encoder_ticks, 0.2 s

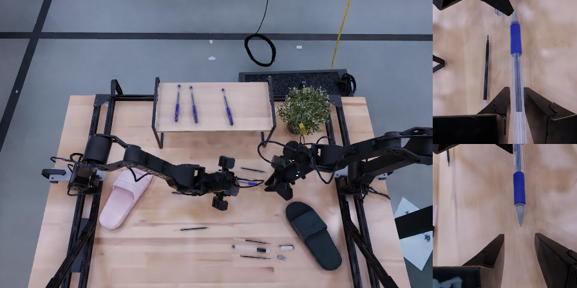R joints -11 75 18 9 -23 18, -11 -166 45, -26 67 -69, 86 -17 -48, 23. L joints -4 120 69 5 -19 22, 6 -58 47, 26 -69 -68, -86 15 -48, 9. Camera -300 20 1051, 41 -1 -91, 0 -100 1
1924,2906,2247,2149,1791,2258,23,1997,3416,2829,2108,1830,2302,9

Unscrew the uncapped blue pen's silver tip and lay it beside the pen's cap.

1925,2940,2262,2168,1792,2256,24,1997,3416,2829,2108,1830,2302,0
